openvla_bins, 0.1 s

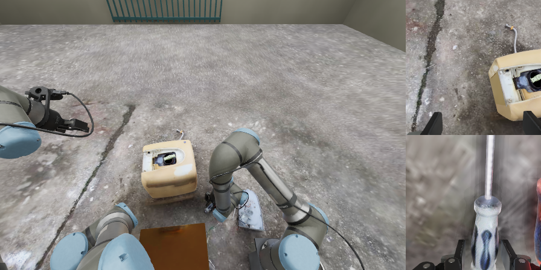R 48 498 1122, -29 80 53, 70 55 -45, 44. L -495 -17 638, 0 23 97, 100 -1 1, 87. Camera 1191, 3 -66 -75

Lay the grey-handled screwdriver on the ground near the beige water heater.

128 129 128 129 128 128 12 128 128 128 128 128 128 255
